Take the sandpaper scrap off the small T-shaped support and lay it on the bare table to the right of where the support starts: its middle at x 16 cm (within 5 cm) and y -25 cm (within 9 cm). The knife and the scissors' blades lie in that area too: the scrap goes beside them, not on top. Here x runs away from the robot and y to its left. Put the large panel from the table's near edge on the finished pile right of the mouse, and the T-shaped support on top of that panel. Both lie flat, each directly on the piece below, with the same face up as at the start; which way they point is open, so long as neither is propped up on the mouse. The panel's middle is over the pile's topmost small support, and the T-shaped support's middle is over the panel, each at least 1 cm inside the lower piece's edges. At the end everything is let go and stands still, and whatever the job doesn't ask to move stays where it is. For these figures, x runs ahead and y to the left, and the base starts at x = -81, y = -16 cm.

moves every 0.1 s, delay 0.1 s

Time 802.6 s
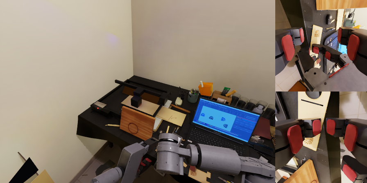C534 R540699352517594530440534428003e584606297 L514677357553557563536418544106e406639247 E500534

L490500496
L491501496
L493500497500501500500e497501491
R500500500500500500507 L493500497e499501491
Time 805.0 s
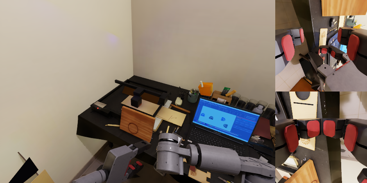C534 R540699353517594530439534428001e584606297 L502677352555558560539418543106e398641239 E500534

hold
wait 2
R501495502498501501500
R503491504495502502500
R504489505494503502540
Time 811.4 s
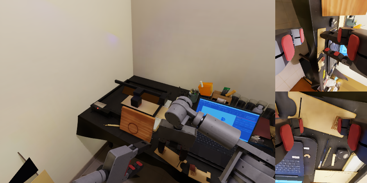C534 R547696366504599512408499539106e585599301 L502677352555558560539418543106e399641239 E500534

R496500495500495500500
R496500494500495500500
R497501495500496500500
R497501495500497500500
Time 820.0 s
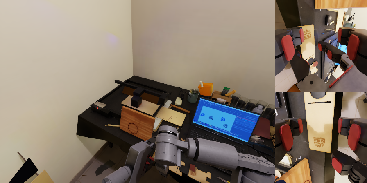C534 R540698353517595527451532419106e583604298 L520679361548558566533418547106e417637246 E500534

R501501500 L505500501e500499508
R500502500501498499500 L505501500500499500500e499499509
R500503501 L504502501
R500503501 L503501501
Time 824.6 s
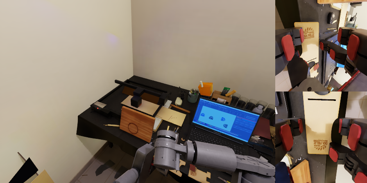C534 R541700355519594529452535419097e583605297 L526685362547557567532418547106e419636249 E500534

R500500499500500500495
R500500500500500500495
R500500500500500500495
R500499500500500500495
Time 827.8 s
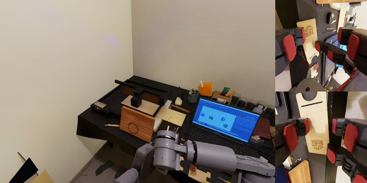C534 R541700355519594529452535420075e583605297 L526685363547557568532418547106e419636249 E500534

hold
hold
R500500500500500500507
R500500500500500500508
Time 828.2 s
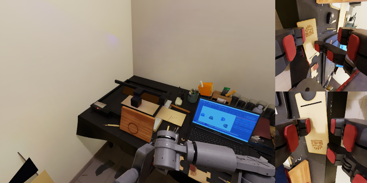C534 R541700355519594529452535420075e583605297 L526685363547557568532418547106e419636249 E500534

hold
hold
R500499500500500500505
R500499500500500500511
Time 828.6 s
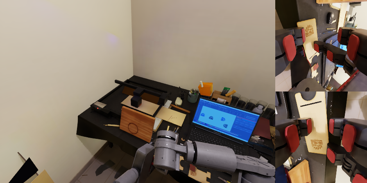C534 R541700355519594529452535420074e583605297 L526685363547557568532418547106e419636249 E500534

hold
hold
hold
R500500500500500500508
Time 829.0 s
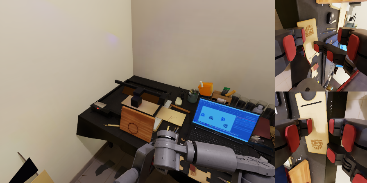C534 R541700355519594529452535419072e583605297 L526685362547557568532418547106e419636249 E500534

R500500500500500500505
hold
hold
R500500500500500500508
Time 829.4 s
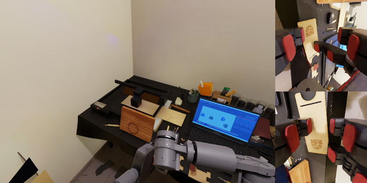C534 R541700355519594529452535419063e583605297 L526685362547557568532418547106e419636249 E500534

R500500500500500500510
hold
hold
R500499500500500500505
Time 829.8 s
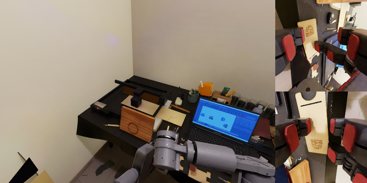C534 R541700355519594529452535420058e583605297 L526685362547557568532418547106e419636249 E500534

R500499500500500500513
hold
hold
hold
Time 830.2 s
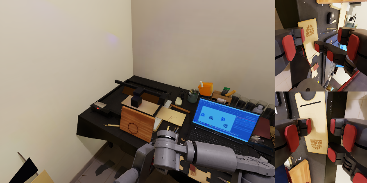C534 R541700355519594529452535419058e583605297 L526685362547557568532418547106e419636249 E500534

R500500500500500500512
hold
hold
hold
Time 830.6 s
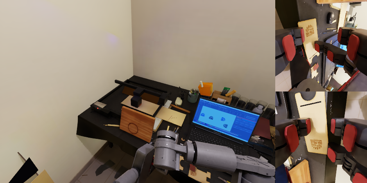C534 R541700355519594529452535419057e583605297 L526685362547557568532418547106e419636249 E500534

R499500500500500500509
R500500500500501500508
hold
hold
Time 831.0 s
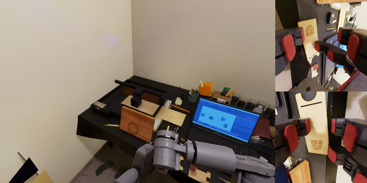C534 R541700355519594529451535420060e582605297 L526685362547557568532418547106e419636249 E500534

R499499500500500500508
R500500500500500500508
hold
hold
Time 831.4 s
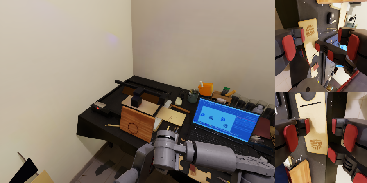C534 R541700355519594529451535420065e582605297 L526685362547557568532418547106e419636249 E500534

hold
R499499500500500501512
R500499500500500500506
hold
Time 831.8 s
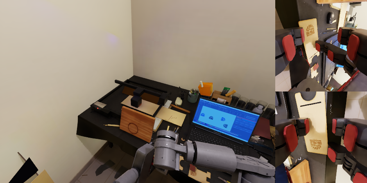C534 R541700355519594529451535420067e582605297 L526685362547557568532418547106e419636249 E500534

hold
R499500500500500501511
R500500500500500500506
hold
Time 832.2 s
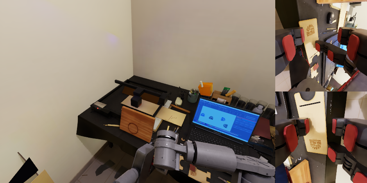C534 R541700355519594529451535420070e582605297 L526685362547557568532418547106e419636249 E500534

hold
R500500500500500500508
R500500500500500500509
hold
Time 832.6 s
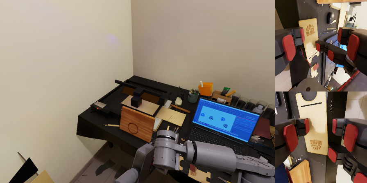C534 R541700355519594529451535420071e582605297 L526685362547557568532418547106e419636249 E500534

hold
R500500500500500500507
R500500500500500500510
hold
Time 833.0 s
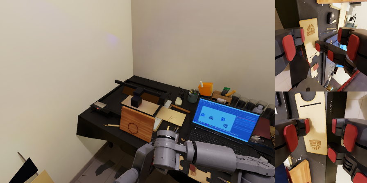C534 R541700355519594529451535420074e582605297 L526685362547557568532418547106e419636249 E500534

hold
R500499500500500500505
R500499500500500500509
R500500500500500500505
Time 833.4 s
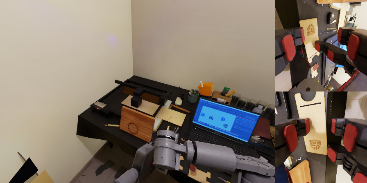C534 R541700355519594529451535420075e582605297 L526685362547557568532418547106e419636249 E500534

hold
hold
R500499500500500500509
R500500500500500500509
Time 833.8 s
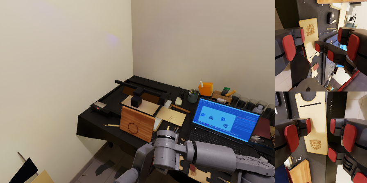C534 R541700355519594529451535420075e582605297 L526685362547557568532418547106e419636249 E500534

hold
hold
R500499500500500500509
R500499500500500500509
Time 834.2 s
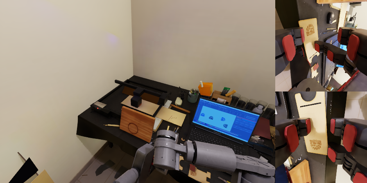C534 R541700355519594529451535420075e582605297 L526685362547557568532418547106e419636249 E500534

hold
hold
R500500500500500500509
R500500500500500500508
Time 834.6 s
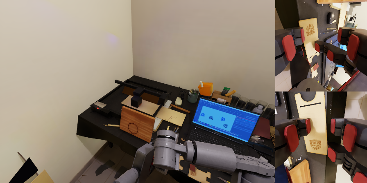C534 R541700355519594529451535420075e582605297 L526685362547557568532418547106e419636249 E500534

hold
hold
R500500500500500500509
R500500500500500500508
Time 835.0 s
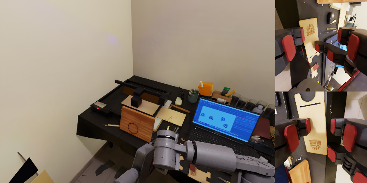C534 R541700355519594529451535420074e582605297 L526685362547557568532418547106e419636249 E500534

hold
hold
R500499500500500500510
R500499500500500500507
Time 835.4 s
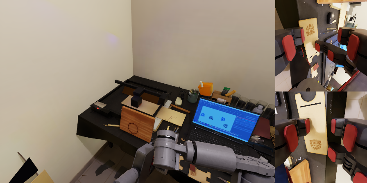C534 R541700355519594529451535420075e582605297 L526685362547557568532418547106e419636249 E500534

hold
hold
R500500500500500500513
hold
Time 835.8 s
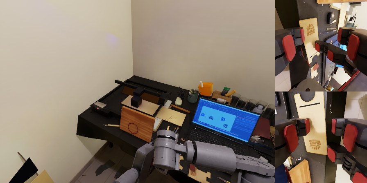C534 R541700355519594529451535420074e582605297 L526685362547557568532418547106e419636249 E500534

hold
R500500500500500500505
R500500500500500500513
hold
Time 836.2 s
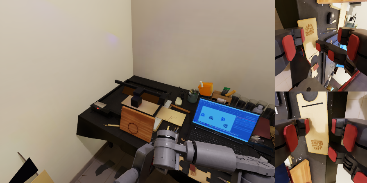C534 R540700354519594529451534420074e582605297 L526685362547557568532418547106e419636249 E500534

hold
R500499501500500500505
R500500499500500500512
hold
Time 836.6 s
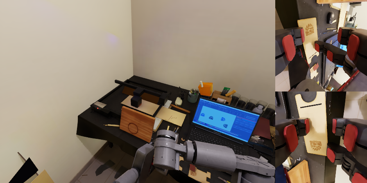C534 R541700355519594529451535420074e582605297 L526685362547557568532418547106e419636249 E500534

hold
R500500500500500500506
R500500500500500500510
hold
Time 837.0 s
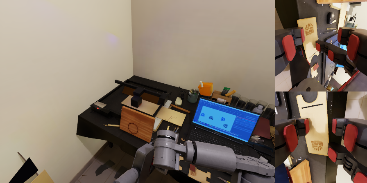C534 R541700355519594529451534420074e582605297 L526685362547557568532418547106e419636249 E500534

hold
hold
R500500500500500500512
hold
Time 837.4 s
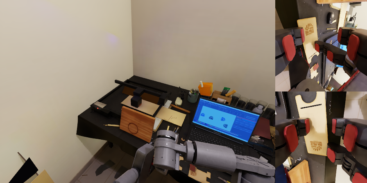C534 R541700355519594529451535420075e582605297 L526685362547557568532418547106e419636249 E500534

hold
hold
R500499500500500500508
R500499500500500500508
